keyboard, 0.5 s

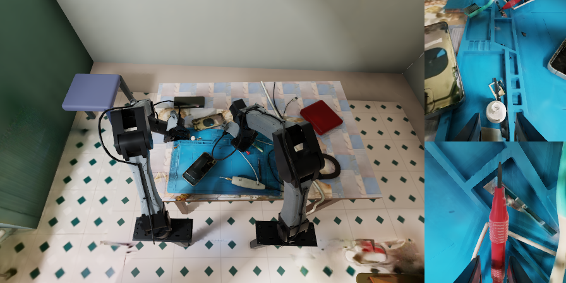R 123 838 421, 0 100 1, 63 -1 77, 22. L -115 823 478, 86 50 -2, -2 0 -100, 28. Camera 865, 0 88 47, 100 1 0

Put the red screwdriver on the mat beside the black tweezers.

R> x1
